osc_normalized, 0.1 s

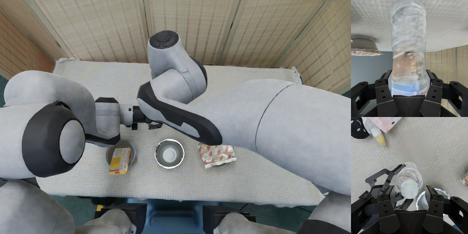R 467 42 229, 0 0 -100, -53 -85 0, 50. L 467 48 113, 13 -96 -26, 99 13 0, 52. Camera 143 7 875, 38 1 -92, 3 -100 1

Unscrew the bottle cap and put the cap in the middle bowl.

[0.003, 0.002, 0.009, 0.000, -0.001, -0.009, 0.77, 0.000, 0.000, 0.000, 0.000, 0.000, 0.000, 0.71]
